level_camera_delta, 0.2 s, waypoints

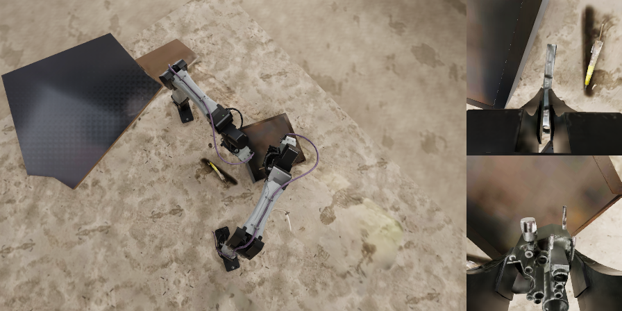R 198 901 162, 20 85 49, 94 -2 -34, 66. L 1 923 230, 29 90 -33, -72 -2 -69, 6. Camera 1070, 0 98 21, 100 0 0

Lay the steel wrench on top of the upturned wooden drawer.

R518506513496497504459 L503500517504482506494
